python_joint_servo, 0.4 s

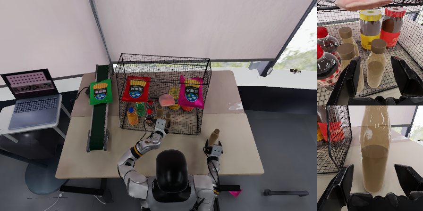R joints 16 -4 -23 -27 11 15 11, 273 -279 72, 97 -20 -16, -20 -98 -1, 61. L joints -50 32 -36 -21 -71 38 49, 378 -2 164, 89 -37 -26, -38 -93 2, 44. Camera -156 47 1129, 55 -1 -83, -4 -100 -1
right.servo_j([0.274, -0.071, -0.398, -0.477, 0.197, 0.268, 0.199])
right.gripper.move(0.061)
left.servo_j([-0.872, 0.563, -0.625, -0.367, -1.243, 0.658, 0.847])
left.gripper.move(0.044)

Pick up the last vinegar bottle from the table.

right.servo_j([0.155, -0.110, -0.392, -0.356, 0.173, 0.290, 0.178])
right.gripper.move(0.062)
left.servo_j([-0.854, 0.584, -0.625, -0.458, -1.281, 0.692, 0.891])
